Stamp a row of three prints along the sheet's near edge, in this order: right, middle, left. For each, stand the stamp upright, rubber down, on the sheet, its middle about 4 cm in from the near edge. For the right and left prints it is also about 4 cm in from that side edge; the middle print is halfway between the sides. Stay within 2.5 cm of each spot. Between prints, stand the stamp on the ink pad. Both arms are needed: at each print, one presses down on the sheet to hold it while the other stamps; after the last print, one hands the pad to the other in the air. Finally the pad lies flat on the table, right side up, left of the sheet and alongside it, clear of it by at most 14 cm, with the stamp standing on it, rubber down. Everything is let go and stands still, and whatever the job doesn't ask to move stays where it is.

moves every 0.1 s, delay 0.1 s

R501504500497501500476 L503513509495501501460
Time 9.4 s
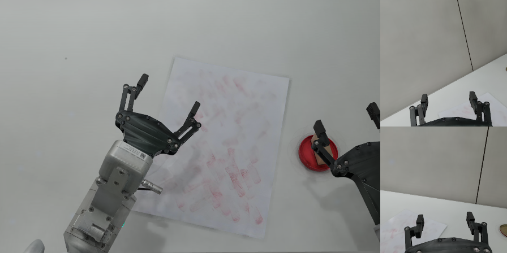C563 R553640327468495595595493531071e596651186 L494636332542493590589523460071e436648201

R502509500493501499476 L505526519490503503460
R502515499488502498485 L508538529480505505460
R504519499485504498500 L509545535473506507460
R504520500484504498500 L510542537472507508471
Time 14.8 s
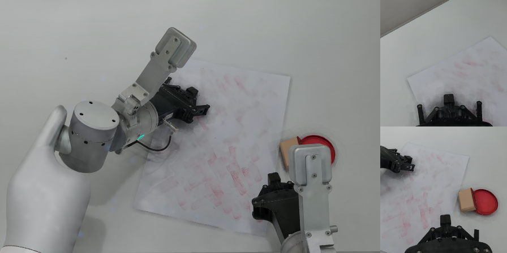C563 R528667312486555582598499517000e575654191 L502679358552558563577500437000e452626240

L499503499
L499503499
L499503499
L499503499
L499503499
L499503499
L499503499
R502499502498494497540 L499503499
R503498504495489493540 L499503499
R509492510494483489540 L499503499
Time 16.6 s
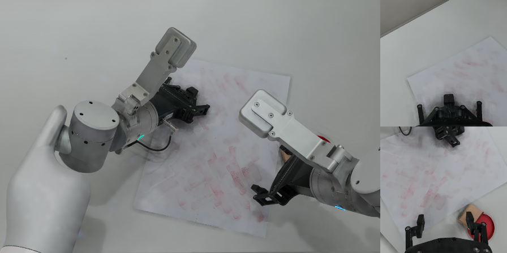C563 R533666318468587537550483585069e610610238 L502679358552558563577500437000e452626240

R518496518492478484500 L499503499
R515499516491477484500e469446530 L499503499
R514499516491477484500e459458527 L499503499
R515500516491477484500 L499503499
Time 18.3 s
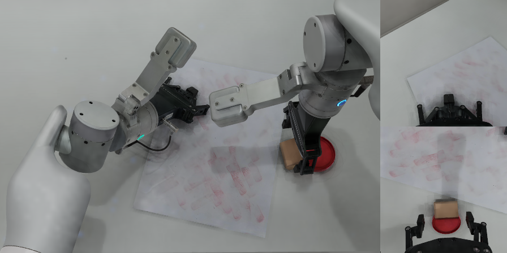C563 R542668327496600499484500599069e577586256 L502679358552558563577500437000e452626240

R503500501 L499503499
R502500500 L499503499
L499503499
L499503499
R502500500 L499503499
R502500500 L499503499
R502499501 L499503499
R502499501 L499503499
R502500501 L499503499
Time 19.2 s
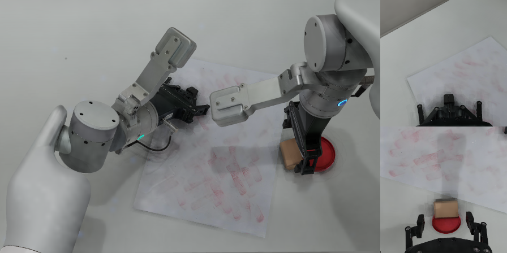C563 R542668327496600499484500599069e577586256 L502679358552558563577500437000e452626240

L499503499
L499503499
R501512501500500500495 L499503499
R502524503500501500495 L499503499
R502526501 L499503499
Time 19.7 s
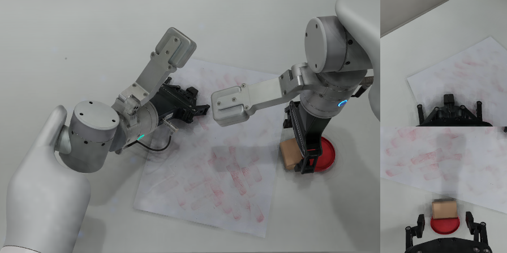C563 R543672328496600499485500599066e575588256 L502679358552558563577500437000e452626240

R501520500 L499503499
R500510500500500500460 L499503499
R500503500500500500460 L499503499
R501500501500500500460 L499503499
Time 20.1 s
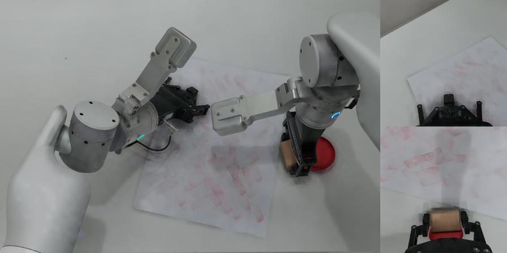C563 R543677328496600499485500599045e573592256 L502679358552558563577500437000e452626240

R501499501500500500460 L499503499
R500500500500500500460 L499503499
R500500500500500500460 L499503499
L499503499
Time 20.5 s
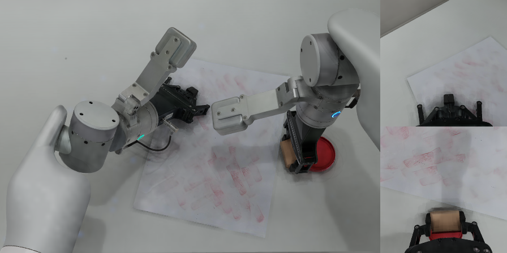C563 R543677328496600499485500599045e574591256 L502679358552558563577500437000e452626240

L499503499
L499503499
L499503499
L499503499
L499503499
L499503499
L499503499
R500493500 L499503499
R500487500 L499503499
R506484486499500508490 L499503499
R512485472498500517490 L499503499
R521489464497500524490 L499503499
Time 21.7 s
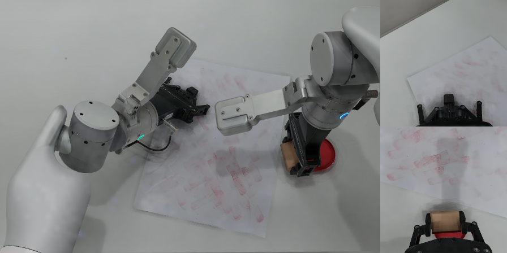C563 R545673323485599497485501599045e587589253 L502679358552558563577500437000e452626240

R519494461497500528490e575501469 L499503499
R519505462497500525490e559507468 L499503499
R520513464497500521490 L499503499
R511517477498500513490 L499503499
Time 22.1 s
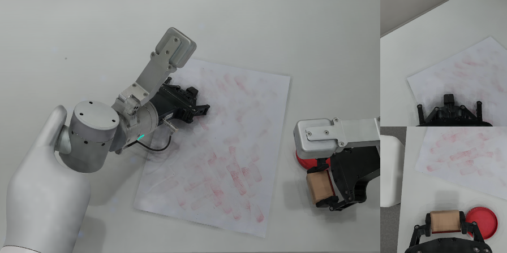C563 R552673308450586492484499599045e611590244 L502679358552558563577500437000e452626240

R505517492499501505490 L499503499
R498510499 L499503499
R499507500 L499503499
R499502500 L499503499
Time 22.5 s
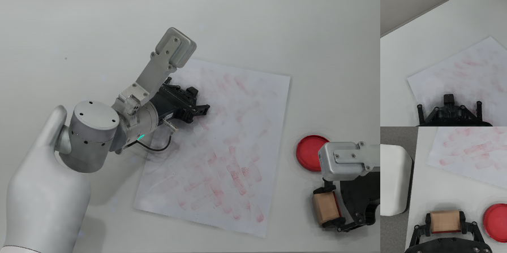C563 R553678306447584492485500599045e615594241 L502679358552558563577500437000e452626240

R499500500 L499503499
Re498496502 L499503499
Re498496502 L499503499
L499503499
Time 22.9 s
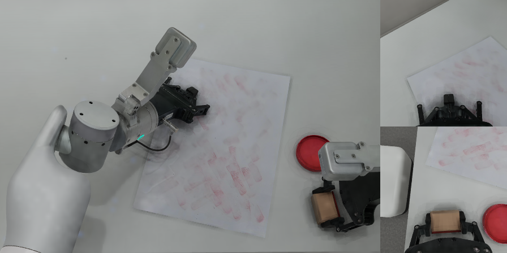C563 R553678306446584492485500599045e615593241 L502679358552558563577500437000e452626240

L499503499
L499503499
L499503499
R499500500500499500519 L499503499
R499500500500499500519 L499503499
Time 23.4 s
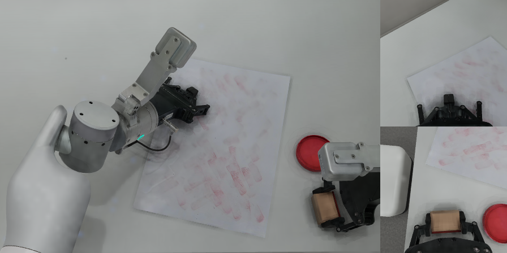C563 R553678306446584492484500599046e615592241 L502679358552558563577500437000e452626240

R501499500501500493517 L499503499
R502499501502501487505 L499503499
R499495501503500480500 L499503499
R500495501503499475500 L499503499
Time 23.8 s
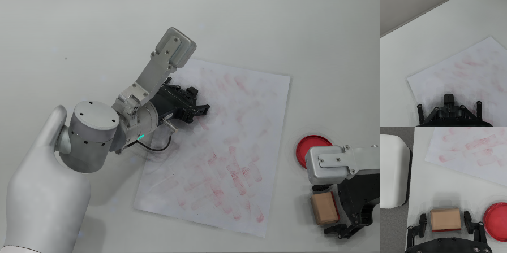C563 R555679306463593494486501599063e612589243 L502679358552558563577500437000e452626240

R497492501504498473500 L499503499
R498493501504499473500 L499503499
R496495500504499473500 L499503499
R496496500504499472500e452478520 L499503499
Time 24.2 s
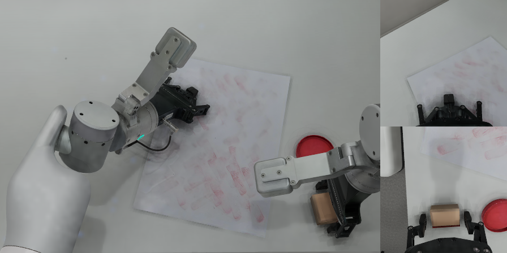C563 R555678306502600500486500599063e600581250 L502679358552558563577500437000e452626240

R496497500503498472500e443480519 L499503499
R498496502504499472500 L499503499
R499497503504500477500 L499503499
R497499501503499483500 L499503499
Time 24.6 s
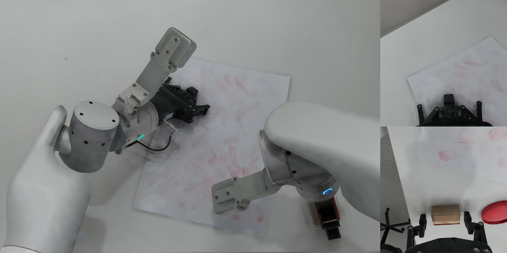C563 R554677305539592505485501599063e581576255 L502679358552558563577500437000e452626240

R499499502502500491500 L499503499
Re489497500 L499503499
L499503499
R501498502 L499503499
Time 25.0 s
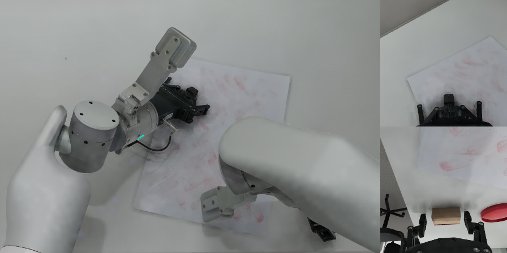C563 R554677306546588507485500599063e573576256 L502679358552558563577500436000e452626240

L499503499
L499503499
L499503499
L499503499
R500502501500500500496 L499503499
R500506500 L499503499
R500505500500500500460 L499503499
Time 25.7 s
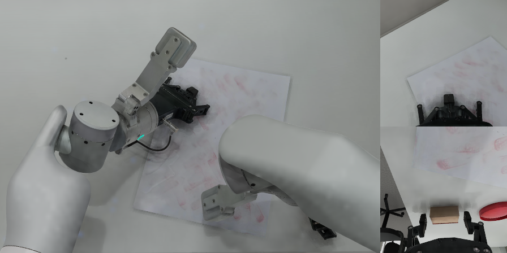C563 R554678306546588507485500599060e573576256 L502679358552558563577500437000e452626240

R500503499499500500460 L499503499
R500501500500500500460 L499503499
R499501499500500500460 L499503499
R499501499500500500460 L499503499
